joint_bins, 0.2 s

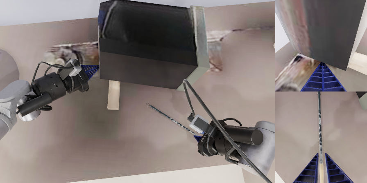R joints -52 -104 70 -136 -76 34 -86, 290 -253 16, 30 34 -89, 77 -64 1, 18. L joints -72 51 -91 -58 23 -34 42, 569 68 38, 47 -83 -31, -88 -44 -15, 0. Camera 196 -36 871, 30 -3 -95, -11 -99 0

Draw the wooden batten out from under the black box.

114 122 116 123 103 144 125 76 128 128 128 128 128 128 128 0
